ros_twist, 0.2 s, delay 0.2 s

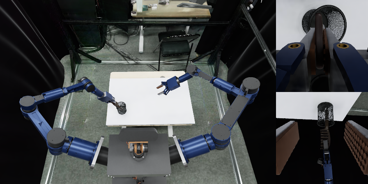R 478 -169 270, -7 74 -66, -100 -9 0, 51. L 425 202 186, 11 -35 -93, 8 -93 36, 5. Camera -184 -4 1449, 49 0 -87, -2 -100 -1

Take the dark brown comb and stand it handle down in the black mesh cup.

right_twist: {linear: {x: 0.000, y: 0.000, z: 0.000}, angular: {x: 0.00, y: 0.00, z: 0.00}}
right_gripper: {position: 0.053}
left_twist: {linear: {x: 0.003, y: 0.013, z: 0.025}, angular: {x: 0.00, y: 0.00, z: 0.00}}
left_gripper: {position: 0.056}
